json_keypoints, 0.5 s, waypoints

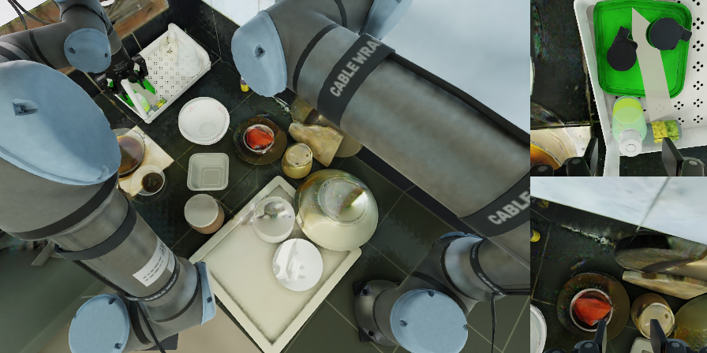R 510 -71 290, 11 -6 -99, -45 -89 1, 42. L 625 397 115, 1 6 -100, 67 -75 -4, 59. Camera 81 1 761, 37 -1 -93, -1 -100 0
{"right": {"points": [497.0, -63.0, 409.1, 524.1, -43.0, 289.9, 496.2, -98.0, 290.3]}, "left": {"points": [624.0, 389.8, 234.7, 651.3, 367.0, 113.4, 598.4, 426.3, 116.4]}}

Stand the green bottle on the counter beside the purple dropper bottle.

{"right": {"points": [496.9, -63.0, 409.3, 524.1, -42.8, 290.1, 496.0, -98.0, 290.4]}, "left": {"points": [625.3, 390.1, 192.1, 652.4, 367.7, 70.8, 600.0, 426.5, 73.8]}}
